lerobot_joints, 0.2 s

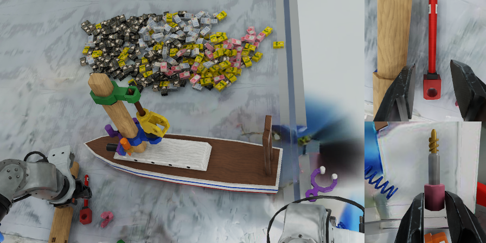R joints -1 -15 -5 3 93 -4 -81, 169 -276 34, -3 -25 -97, -99 13 -1, 19. L joints -27 38 -19 24 -82 56 43, 263 219 21, 21 6 -98, 29 -96 0, 33. Camera 0 -198 717, 53 25 -81, 14 -97 -21
{"right_j1.pos": -1.1, "right_j2.pos": -14.6, "right_j3.pos": -4.8, "right_j4.pos": 3.4, "right_j5.pos": 92.9, "right_j6.pos": -3.8, "right_j7.pos": -80.8, "right_grip.pos": 23, "left_j1.pos": -27.1, "left_j2.pos": 37.7, "left_j3.pos": -19.0, "left_j4.pos": 24.0, "left_j5.pos": -82.3, "left_j6.pos": 56.3, "left_j7.pos": 42.8, "left_grip.pos": 40}

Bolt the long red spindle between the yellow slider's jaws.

{"right_j1.pos": -1.1, "right_j2.pos": -14.6, "right_j3.pos": -4.8, "right_j4.pos": 3.4, "right_j5.pos": 92.9, "right_j6.pos": -3.8, "right_j7.pos": -80.8, "right_grip.pos": 0, "left_j1.pos": -28.2, "left_j2.pos": 36.9, "left_j3.pos": -20.4, "left_j4.pos": 26.7, "left_j5.pos": -80.2, "left_j6.pos": 55.2, "left_j7.pos": 40.5, "left_grip.pos": 39}
